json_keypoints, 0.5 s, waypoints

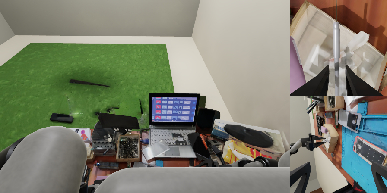R 261 -174 182, 14 86 -50, 0 -50 -87, 89. L 192 234 65, 0 -18 -98, -100 -3 1, 24. Base. Camera 64 60 863, 70 0 -72, 0 -100 0
{"right": {"points": [244.6, -277.1, 241.6, 261.4, -146.9, 229.3, 261.1, -201.3, 135.0]}, "left": {"points": [192.4, 256.1, 182.9, 170.6, 233.8, 64.9, 214.3, 235.1, 64.7]}, "base": [0.0, 0.0, 0.000]}

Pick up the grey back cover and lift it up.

{"right": {"points": [244.9, -276.8, 241.6, 261.6, -146.4, 229.5, 261.2, -201.5, 134.5]}, "left": {"points": [195.5, 254.3, 195.0, 170.9, 231.1, 77.1, 221.7, 232.6, 77.1]}, "base": [0.0, -0.1, 0.000]}
